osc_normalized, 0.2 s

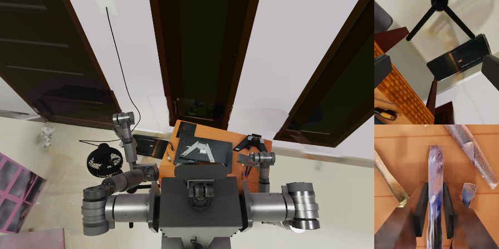R 376 -337 16, 29 -10 -95, -32 -95 0, 13. L 458 411 117, -1 -1 -100, 68 73 -2, 80. Camera -198 27 1380, 54 2 -84, 0 -100 -2

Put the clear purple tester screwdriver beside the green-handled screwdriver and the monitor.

[0.003, -0.002, -0.003, 0.000, -0.004, 0.001, 0.84, 0.000, 0.000, 0.000, 0.000, 0.000, 0.000, -1.00]
